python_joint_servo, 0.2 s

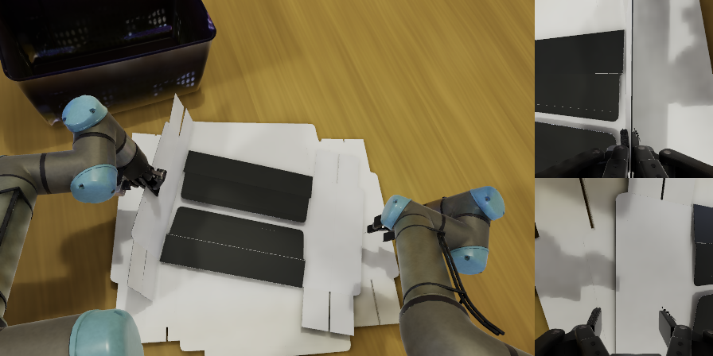R joints -118 -112 -105 -61 115 -15, 471 -508 91, 10 44 -89, 20 87 45, 62. L joints -84 -111 -98 -69 70 21, 587 78 132, -7 -34 -94, 21 91 -35, 3. Camera 136 -5 1114, 43 -18 -88, -8 -98 16
right.servo_j([-2.054, -1.956, -1.833, -1.057, 2.016, -0.269])
right.gripper.move(0.062)
left.servo_j([-1.458, -1.937, -1.702, -1.198, 1.222, 0.369])
left.gripper.move(0.003)

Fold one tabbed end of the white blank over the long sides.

right.servo_j([-2.060, -1.959, -1.827, -1.061, 2.015, -0.275])
left.servo_j([-1.447, -1.941, -1.698, -1.209, 1.215, 0.381])
left.gripper.move(0.000)
